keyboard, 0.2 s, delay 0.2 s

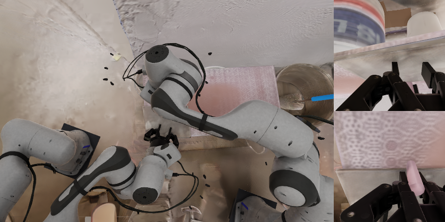R 34 897 182, 12 96 -24, 99 -11 7, 19. L 25 905 82, 18 76 63, -96 0 28, 42. Camera 1242, 4 98 18, 100 -4 0

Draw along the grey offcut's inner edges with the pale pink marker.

R> a12 j1 x18 L> r1
